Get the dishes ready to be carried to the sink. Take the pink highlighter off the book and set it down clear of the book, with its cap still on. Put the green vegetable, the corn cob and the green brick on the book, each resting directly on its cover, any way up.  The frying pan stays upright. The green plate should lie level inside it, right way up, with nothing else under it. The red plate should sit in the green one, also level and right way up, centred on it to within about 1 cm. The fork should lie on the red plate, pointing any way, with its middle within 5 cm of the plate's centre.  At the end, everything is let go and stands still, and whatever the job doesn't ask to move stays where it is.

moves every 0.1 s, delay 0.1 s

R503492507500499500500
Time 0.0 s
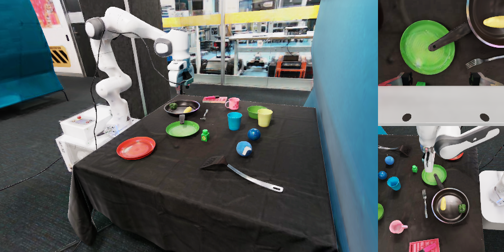C528 R491585506498600498452497412081e389505562

R506483513500497500500
R515479533500495500500
R520483546501494500500
R526492559501493500474
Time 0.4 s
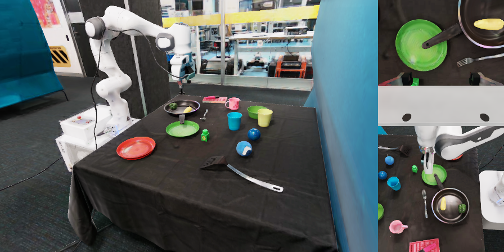C528 R495579514498600498457497410081e389505563

R527495560501493500474
R529497560500493500486
R529498561500493500500
R529499560500493500500
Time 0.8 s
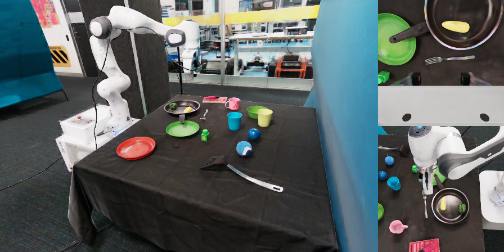C528 R507577540499600498468498405056e392506565

R529499560501493500500
R529499560501493500500
R529499560500493501500
R529503560500493501500
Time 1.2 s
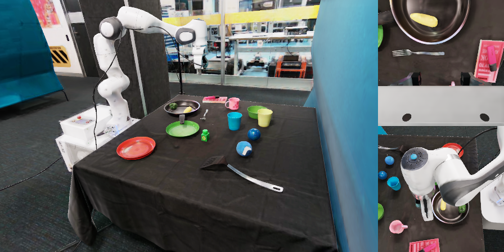C528 R520577565500600499478499402056e402507566

R529506559500493500500
R528519555500493500500
R526528552500493500500
R523544544500493500500
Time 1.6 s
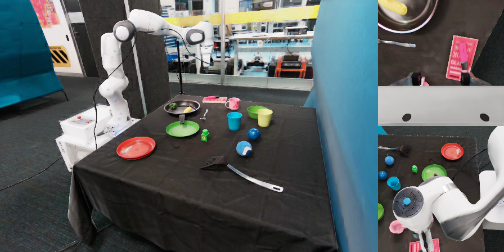C528 R531583589499600499489499401056e415512567

R520552536500493499500
R514559524500493499500
R510562518500493499500
R506558509500493499500
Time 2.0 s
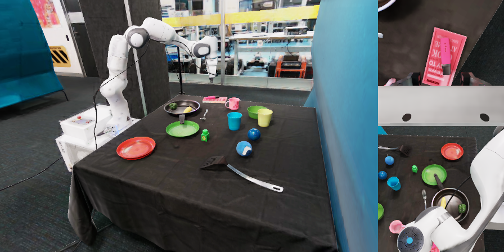C528 R539605603499600500500500400056e429520569

R504552506500494499500
R502535502500496499500
R501524501500497499500
R501509500
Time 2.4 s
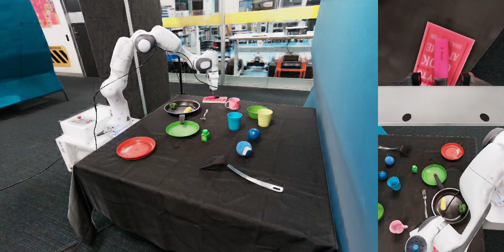C528 R540625605499600500508500400056e436526569

R500503499
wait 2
R500502500
R500505500
R501506500
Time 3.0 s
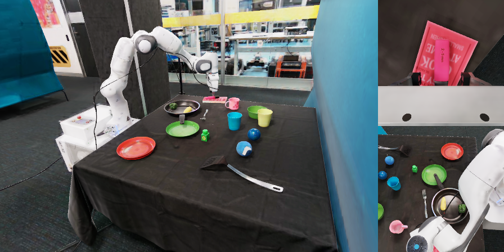C528 R540627605500600500509500400056e437527569

R501507500
R501506500
R501506501
R501507501
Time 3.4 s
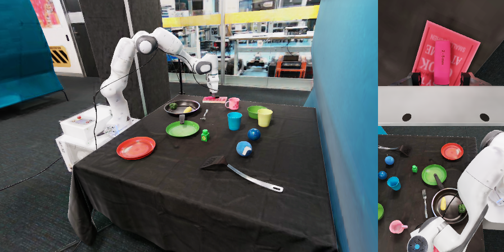C528 R540630605500600500509500400056e438528569

R501507500
R501506500
R500505500
R500505501
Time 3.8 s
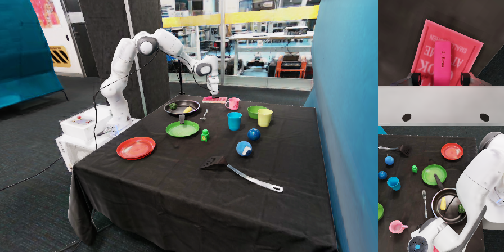C528 R540632605500600500509500400056e439529569

R500505500
R501504500
R501503500
R501503501
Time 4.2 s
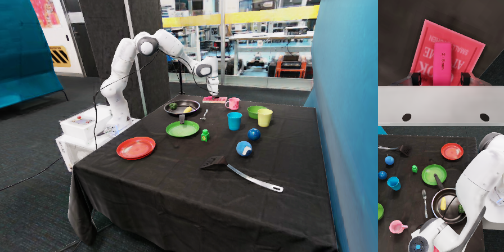C528 R540634605500600500509500400056e440529569

R501503500
R501503500
R501503500
R501503501
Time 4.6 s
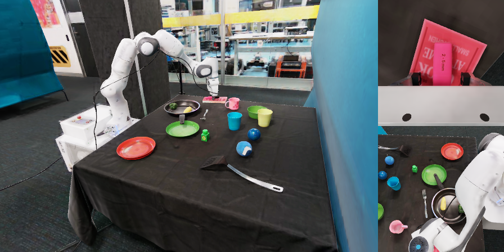C528 R540635605500600500509500400056e440530569

R501503500
R501503500
R501503500
R501504500
R500500500
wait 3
R500499500500500500485
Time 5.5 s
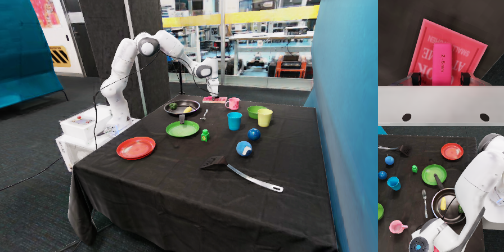C528 R540636605500600500509500400056e440530569

R500498500500500500485
R500499499500500500460
R500499500500500500460
R500500500500500500473
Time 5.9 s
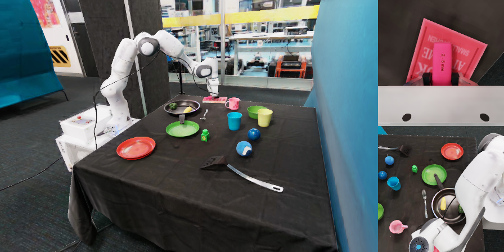C528 R540635605500600500509500400026e440530569

R500500500500500500477
R500500500500500500477
R500500500500500500477
R500490500
R500480500
R499474500
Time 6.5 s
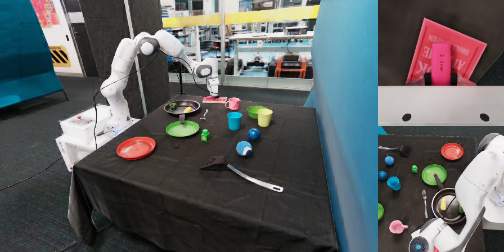C528 R540633605501600500509500400024e440529569

R499477501
R500490500
hold
hold
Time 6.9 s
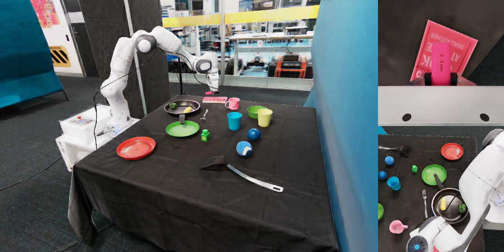C528 R540626605501600499509499400024e437527569

hold
hold
hold
hold
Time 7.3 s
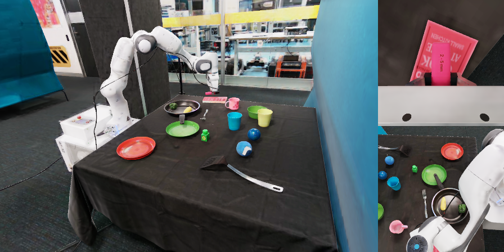C528 R540626605500600500509500400024e436526569

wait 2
R497493492500502500490
R495486484500503500490
R488487464500506500490
R483494451500507500490
R483515448500508500490
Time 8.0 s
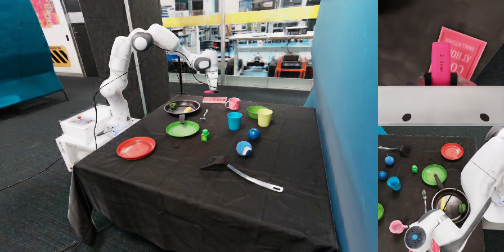C528 R537622595500600500502500400024e433523567

R486528456500507499490
R492535478500506500490
R497533491500505499490
R501522500
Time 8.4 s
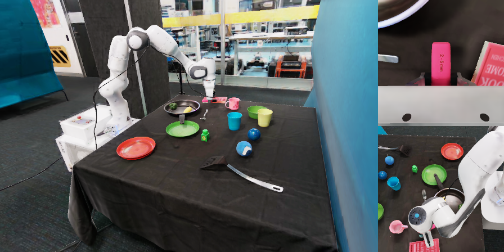C528 R532633580499600500492500400024e431522563

R501516500
R500506499499500499522
R500502499499500500522
R500500500500500500518
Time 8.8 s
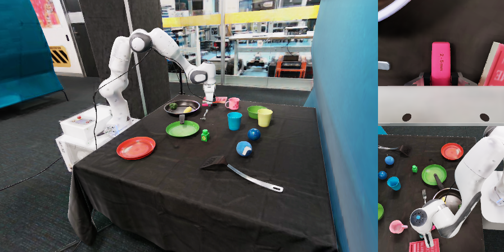C528 R532638580500600500491500400035e434524562

hold
hold
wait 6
R499488499500493500500
R498476499500487500500
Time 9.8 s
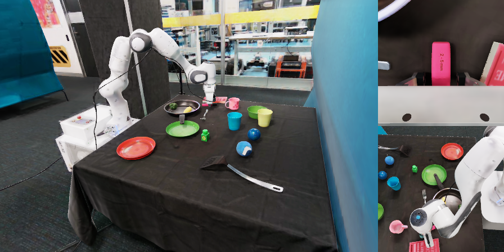C528 R532638580500600500493500400044e433523562

R489458493500479500500
R481450488500472500500
R464457475500468500516
R452468467500466501516
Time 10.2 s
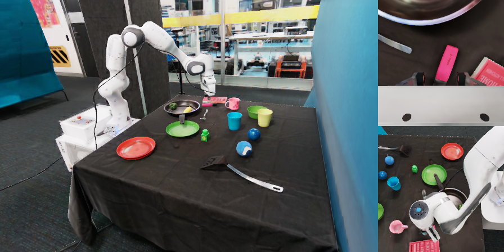C528 R527622577500600500528500404048e422516563

R443488461500465501508
R443496461501465500500
R449505465501468499500
R454508468501471499500
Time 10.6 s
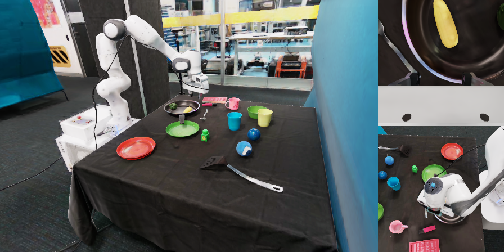C528 R505616562499600500572500430060e403508565

R470512479500479500500
R482515488500486500500
R495509496500493500500
R499503498
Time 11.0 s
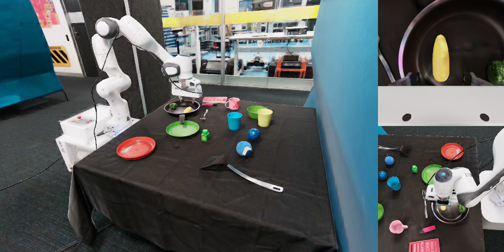C528 R494621554500600500588501453060e396506567

R501498500
hold
hold
hold
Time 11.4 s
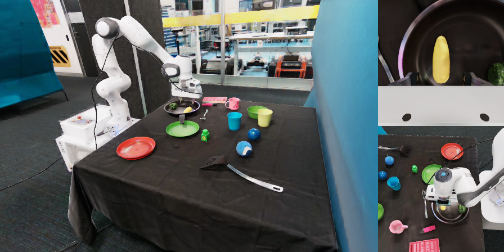C528 R494621554500600501588500453060e396506567

hold
R499510501499501500500
R499521501499503500500
R500530501
R502530500
R502521499
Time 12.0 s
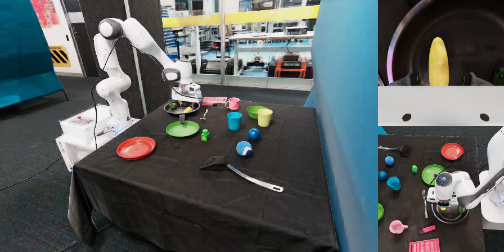C528 R493630555499600500587501451060e401507565

R501516500
R500507499500500499460
R500503499500500499460
R500500499500500500460
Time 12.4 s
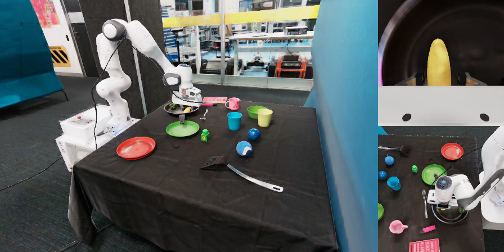C528 R493635555500600500587500451038e405509563

R500500500500500500471
R500500500500500500472
R501500500500500500472
R501500500500500500472
R501491500
R500482500
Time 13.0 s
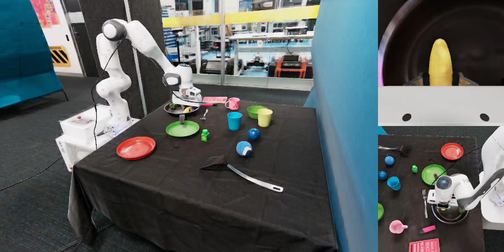C528 R493635555500600500587500451029e405508563

R500470500
R499466501
R500473501
R499481500
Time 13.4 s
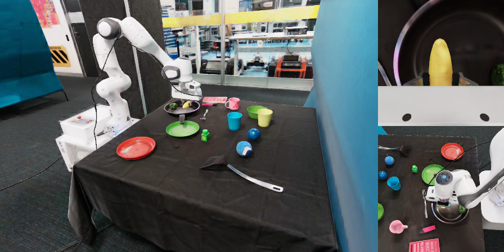C528 R494623555500600499587500451029e398506566

R500493500
R500497500
hold
hold
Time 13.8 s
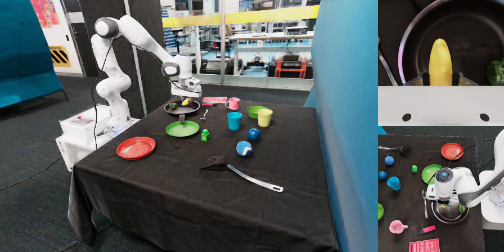C528 R493620555500600500587500451029e395506568

hold
R505493505501499500490
R510487509
R523484522500498500490
R531488531500497500490
R540494540500496500490
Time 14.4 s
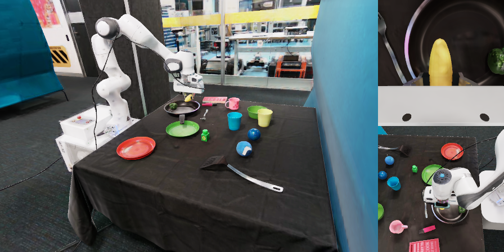C528 R500615561500600500589500453029e397506568

R544497540500497501490
R546498541499497501490
R546499544499497501490
R546502543499497500490
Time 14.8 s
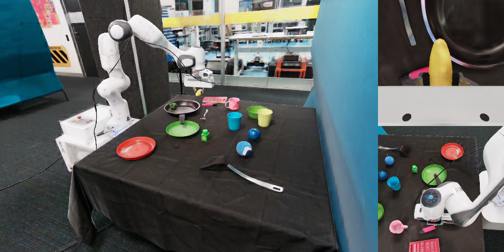C528 R517613578500600500591500458029e411511565

R545503542500497500490
R545509541500497500490
R545514541499496501490
R538524534499497501490
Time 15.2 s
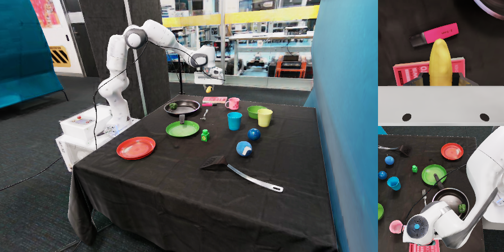C528 R536616595500600501593500463029e429520565

R532530528499498500490
R518530513500498499490
R510526506
R503518500
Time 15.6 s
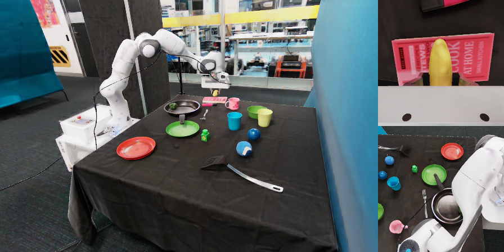C528 R546628605500600500594501467029e442532567

R502514500
R501507501499500500519
R501502500499500500519
R501499499500500500515
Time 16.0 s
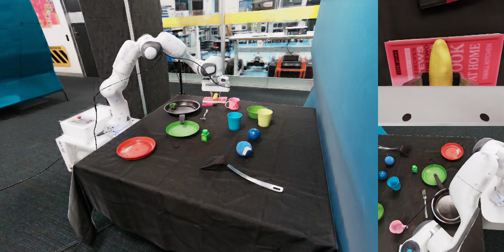C528 R546632605499600500594501467038e444534567

hold
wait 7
R499489500500506499500
R497478499500512500500
R485463493499521500500
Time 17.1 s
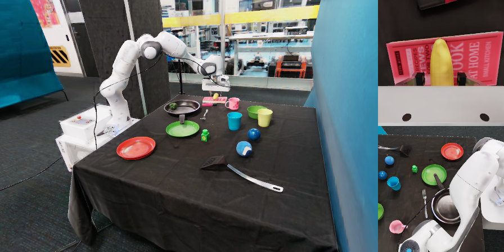C528 R547630605500600501592500461046e442532567

R474459488499528501500
R458465481499532500534
R448474477500533500534
R443486474500533499521
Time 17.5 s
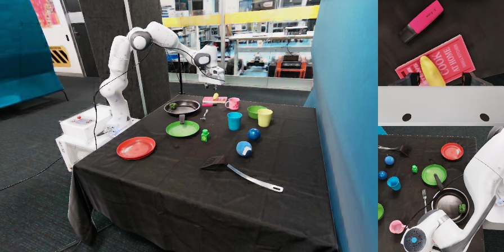C528 R535615599499600500569501427068e429520568

R443491474500534499500
R442497475500534500500
R442499475500534500500
R442500474500534499500
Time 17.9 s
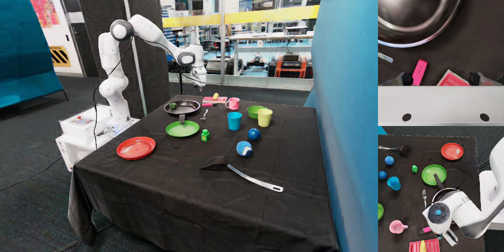C528 R511611589499600500524501403080e406509569

R442501475499534499500
R442502475499533499500
R443504475500533499500
R449508477500531499500
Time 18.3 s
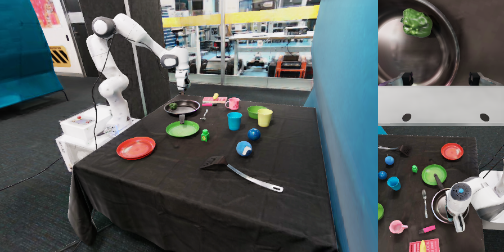C528 R487612579499600500474500403080e383505572

R454511479500528500500
R471514488500520500500
R484514493500513499500
R496509499500506499500
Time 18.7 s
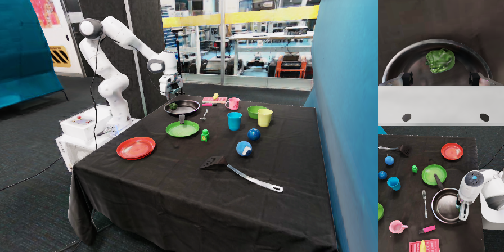C528 R471617572500600500442500418080e368506575

R500503501
R502498501
hold
hold
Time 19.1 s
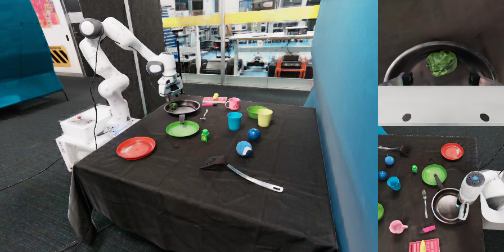C528 R470618572500600500440500420080e369506576

hold
R500511500
R500522500
R501531500
R502531500
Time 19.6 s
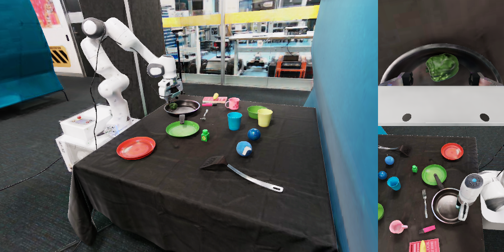C528 R470624572500600500440500420080e373506575

R502522500
R501516500
R501507500500501500460
R500502500500501500460
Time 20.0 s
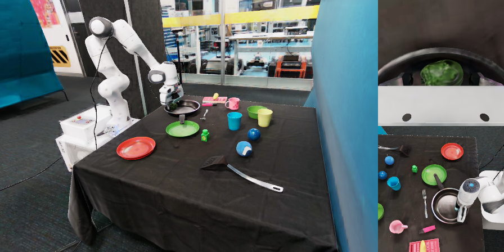C528 R470633572500600500440500420073e382505573

R501500500500500500460
R500499500499500500460
R500499500499500500460
R500499500500500500460
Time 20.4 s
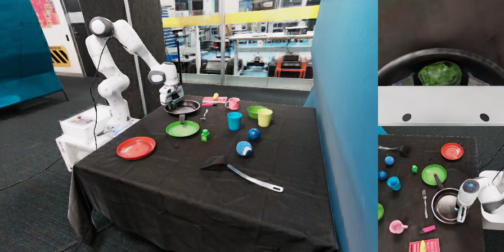C528 R470633572500600500439500421052e383505573

R500499500500500500460
R500490500
R500481500
R500470500
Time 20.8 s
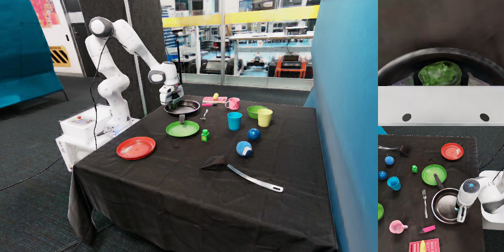C528 R470631572500600500439500421052e381505574

R499466501
R499472501
R499479501
R500492500
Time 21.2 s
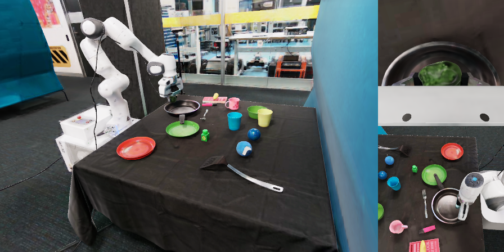C528 R470619572500600500439500421052e370506576

R500498500
hold
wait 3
R508492504500499500490
R516485508
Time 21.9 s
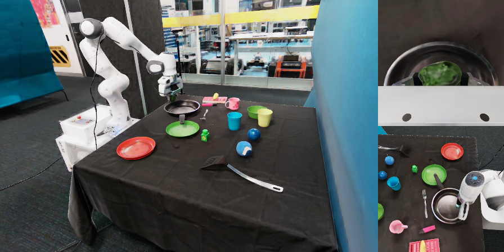C528 R470618572500600500439500421052e369506576

R534483519500497500490
R546488526500496501490
R557495532500496501490
R560497531499497501490
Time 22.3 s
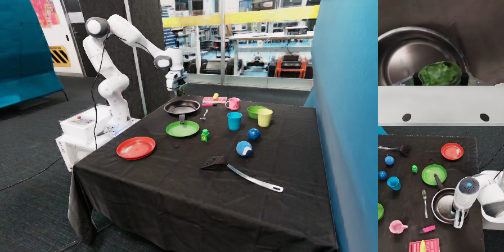C528 R485612581500600501443501418052e380506574

R561498532499497500490
R561499534499496501490
R561504532499496501490
R561508532499496501490
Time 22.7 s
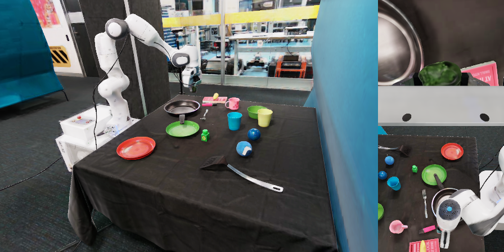C528 R510612593500600501448501415052e405509570

R555520530499496500490
R549528527499497500490
R531532515499498500490
R517529508499498500490
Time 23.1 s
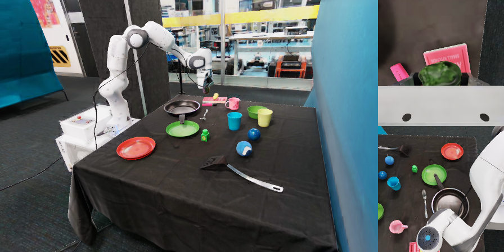C528 R531622605500600501453500412052e428520567

R504520501
R501514501
R501507500500500499516
R501502499500500499516
